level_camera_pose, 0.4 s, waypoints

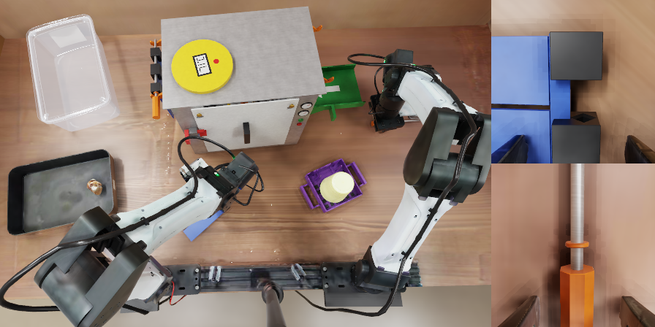R 392 768 363, 24 97 3, 10 0 -100, 43. L -93 758 149, -18 96 20, 75 0 67, 54. Camera 783, -1 96 30, 100 1 0
R598692341524597503510500400043 L477689287482596520575500567054

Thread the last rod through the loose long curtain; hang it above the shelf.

R598692341524597504511501401000 L477689287483596521575499567014
